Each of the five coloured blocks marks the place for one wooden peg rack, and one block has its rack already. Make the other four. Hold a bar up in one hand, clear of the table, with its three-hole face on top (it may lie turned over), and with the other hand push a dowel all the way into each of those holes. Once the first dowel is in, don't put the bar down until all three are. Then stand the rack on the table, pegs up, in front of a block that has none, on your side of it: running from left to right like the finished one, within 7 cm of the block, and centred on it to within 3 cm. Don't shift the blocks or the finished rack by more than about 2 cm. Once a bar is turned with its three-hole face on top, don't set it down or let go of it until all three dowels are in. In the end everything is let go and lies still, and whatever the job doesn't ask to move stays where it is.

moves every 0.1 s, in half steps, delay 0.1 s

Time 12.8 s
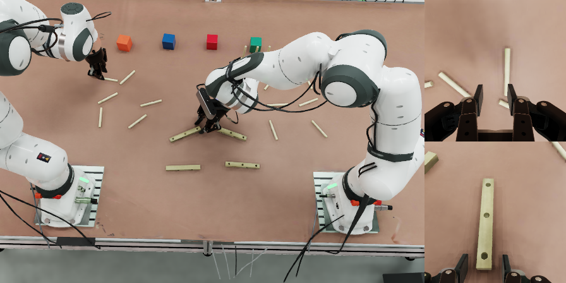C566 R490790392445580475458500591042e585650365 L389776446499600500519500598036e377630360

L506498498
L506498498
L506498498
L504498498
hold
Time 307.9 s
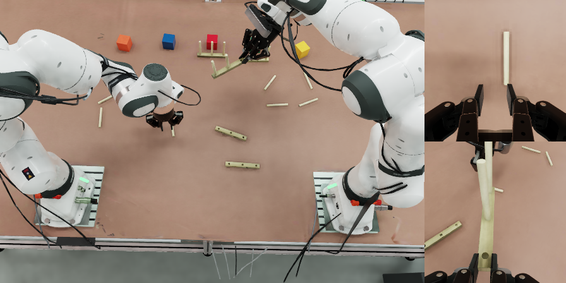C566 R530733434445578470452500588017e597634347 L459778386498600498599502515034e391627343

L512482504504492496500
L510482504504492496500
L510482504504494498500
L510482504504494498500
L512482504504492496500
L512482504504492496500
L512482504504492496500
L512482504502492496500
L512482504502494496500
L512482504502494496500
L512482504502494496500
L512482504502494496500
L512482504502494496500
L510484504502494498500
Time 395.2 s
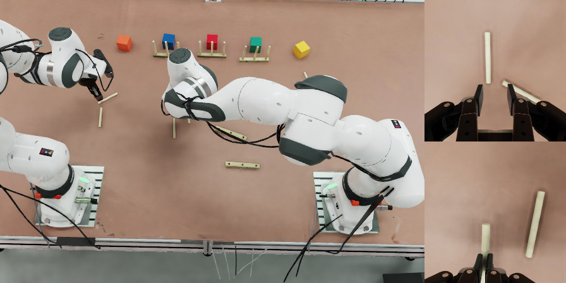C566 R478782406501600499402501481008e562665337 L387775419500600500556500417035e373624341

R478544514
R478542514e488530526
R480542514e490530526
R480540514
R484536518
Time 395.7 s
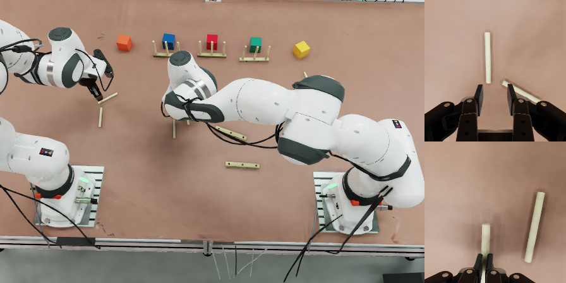C566 R478785405500600498402500481008e561666338 L387775419500600500556500417035e373624341

R486530518
R486528518
R486528518
R486528516
R486528516
R488526516
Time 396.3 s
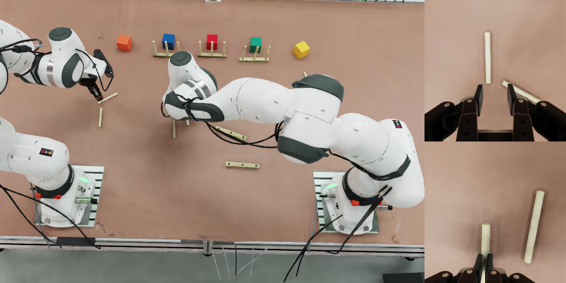C566 R477787405500600498402499482008e561666339 L387775419500600500556500417035e373624341

R490522516
R490518514
R492518514
R492516512
R494518512
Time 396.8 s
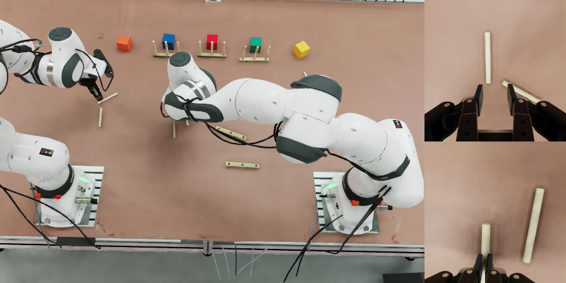C566 R477787406500600498402499481008e560667340 L387775419500600500556500417035e373624341

R494518512
R494518512
R494518512
R494518512
R494516510
R494512508
R496506504
hold
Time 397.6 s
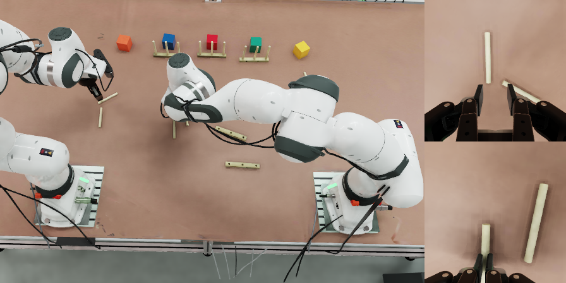C566 R476790407500600499402500480008e560669341 L387775419500600500556500417035e373624341

hold
hold
hold
hold
hold
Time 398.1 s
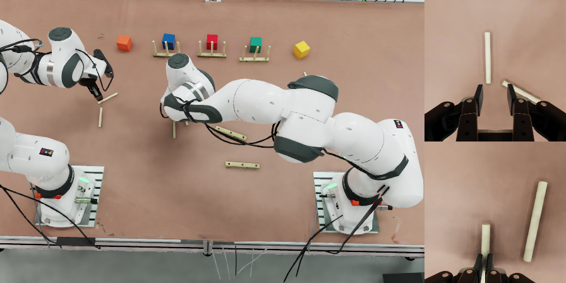C566 R476790408500600499402500481008e559670341 L387775419500600500556500417035e373624341

hold
hold
R500498500500500500520
R500498500500500500520
R500498500500500500520
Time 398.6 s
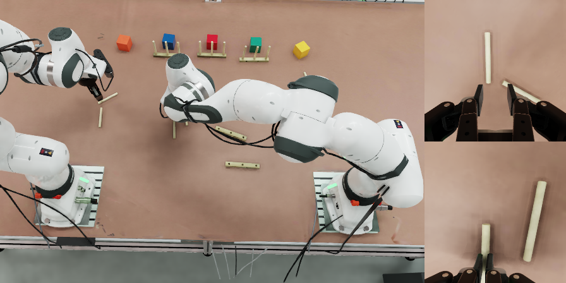C566 R476790407500600500402500482013e559670341 L387775419500600500556500417035e373624341

R502498500500500500510
R502496498
R502494498
R502466498
R502438498
R506418492498496498500
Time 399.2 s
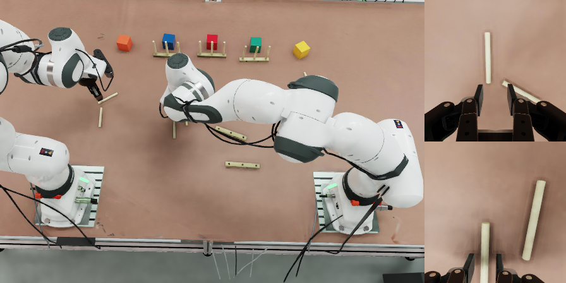C566 R475789408500600500402500481028e560669341 L387775419500600500556500417035e373624341

R514408486494492496500
R526418470490486492500
R534434460488478490500
R545456448486468488500
R551472440484462484500
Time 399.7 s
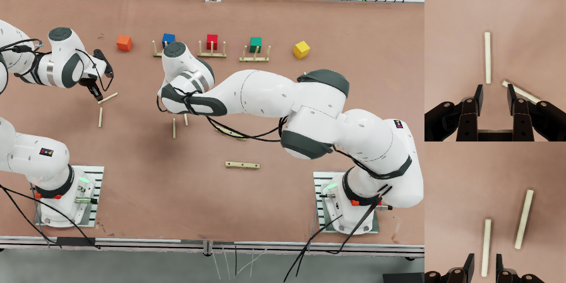C566 R475776406502600498403502476028e563663341 L387775419500600500556500417035e373624341

R555480433482458484500e526462502
R557484427480456484500e528462508
R557482423478456484505
R561480425474456484505
R561478427474456486506
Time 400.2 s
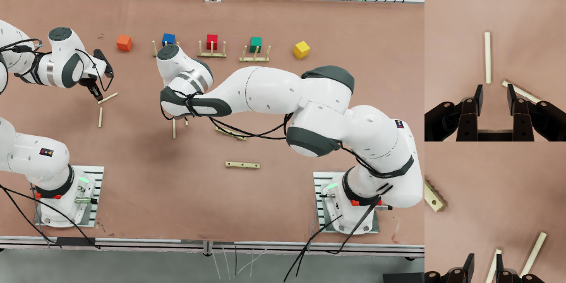C566 R482773396514599492412509453030e565660341 L387775419500600500556500417035e373624341

R561480427476456486500
R561480427476456486500e530466516
R561480425476456484500e534466530
R561480425474456484500
R561478427474456486500
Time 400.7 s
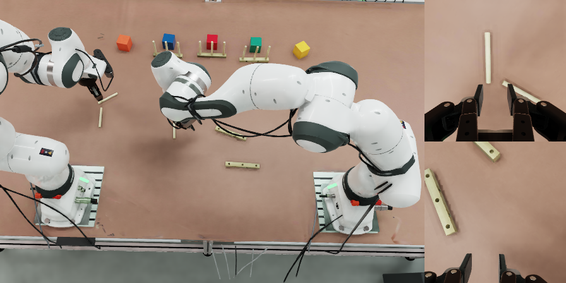C566 R489771385528595487428512432034e568657344 L387775419500600500556500417035e373624341

R561478429474456486500
R561480429474456486500
R561482427474456486500
R561486427474456484500
R561494429476456484505
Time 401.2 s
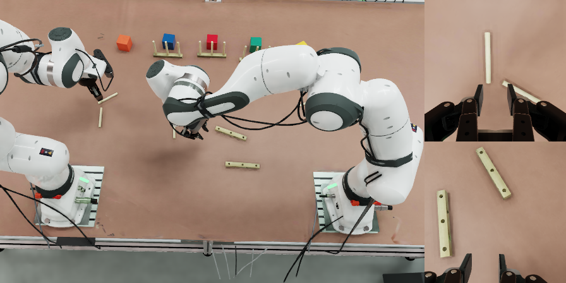C566 R496767375540590485448509415034e574655355 L387775419500600500556500417035e373624341

R557504431476456484505
R553518431478456484505
R553526433478458484500
R549536436480462484500
R545538442484466486500
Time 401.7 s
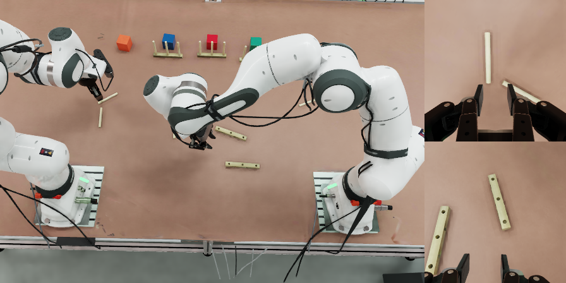C566 R503767365551585489470506405039e577658365 L387775419500600500556500417035e373624341

R540536450486470488500
R538532456488474488500e498532530
R536524462488476490500e502530532
R534520466488480490500
R532520468490484492500
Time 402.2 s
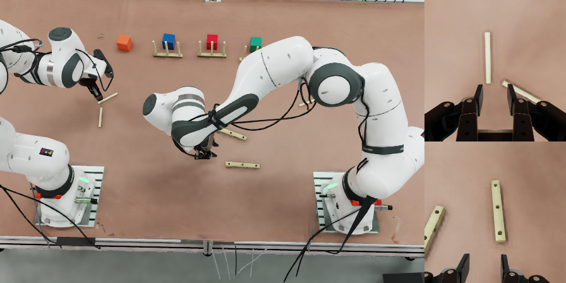C566 R507772360556582494484504401039e576663369 L387775419500600500556500417035e373624341

R532520468490486492500
R532518466492486492500e504530530
R532514468492486492500e506534536
R528510468492490492500
R526510470490494494500
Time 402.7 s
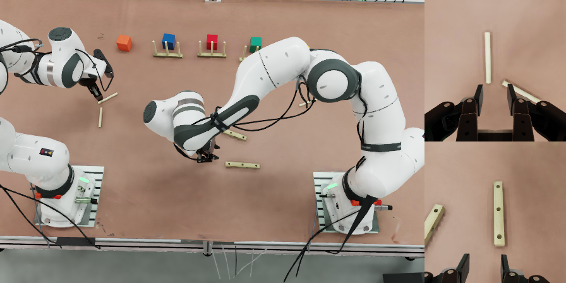C566 R508774359558581497490504401039e576667373 L387775419500600500556500417035e373624341

R524508474492494494500
R522504476494494494500
R522502474494494494500
R522502474494494494500
R522502474494494494500
R522502476494494494500
R522502476494494494500
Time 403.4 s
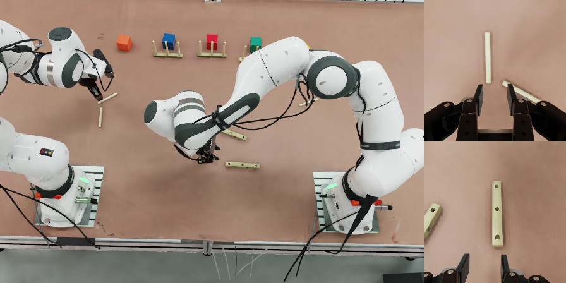C566 R509775359558581496490502401039e576669375 L387775419500600500556500417035e373624341

R520502478494494494500
R518504480496496496500
R518502482496496496500
R516502482496496496500
R516502482496496496500
R516502482496496496500
R516502484496496496500
R516502484496496496500
R514502484496496496500
R512502488
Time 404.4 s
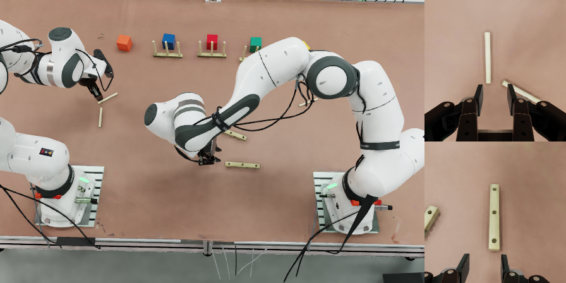C566 R510775357559580496491502400039e576669375 L387775419500600500556500417035e373624341

R512502488
R510502488
R510502488
R510502490
R510502490
R510502490
R510502490
R510502490
R510502490
R506500492
R504498496
hold
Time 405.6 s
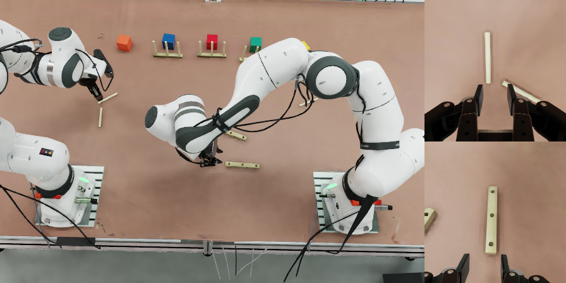C566 R511776356560580496492501400039e576670375 L387775419500600500556500417035e373624341

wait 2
R520516494 L508522516
R536530492 L514540530
R538534492 L514546534
R532542492e524520538 L516560536
R524540494e524528542 L514566534
